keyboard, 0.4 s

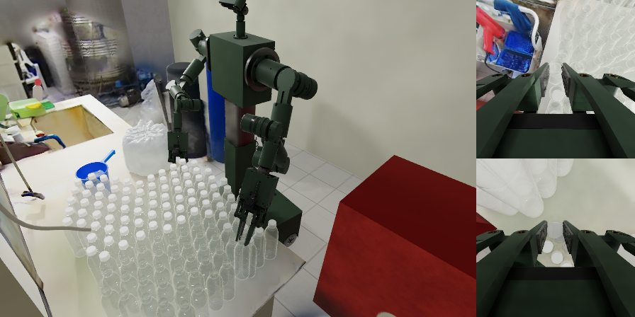R -305 887 1163, -4 94 -33, -99 0 13, 27. L 16 703 591, -27 87 -41, -84 0 54, 21. Base. Camera 945, 0 56 83, 100 0 0

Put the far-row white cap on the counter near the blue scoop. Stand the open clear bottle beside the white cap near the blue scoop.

R> a3 w1 x6 L> r2 s1 x6
